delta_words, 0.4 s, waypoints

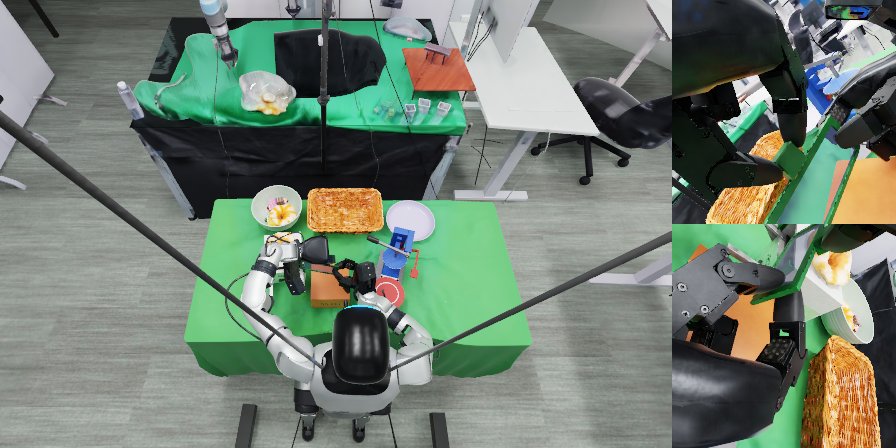R 1 1079 491, -98 -2 19, 18 23 96, 1, tips -2 84 120, 4 93 121, -40 49 63. L -43 1039 508, 4 95 31, -98 -2 17, 20, tips -13 -73 122, -11 -103 121, -51 -47 58. Camera 1265, 1 85 53, 100 -1 0

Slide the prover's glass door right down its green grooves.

R right 0 open 32t500493503i499506502 L left 1 down 2 near 1 tipaway 0 close 12i500500500
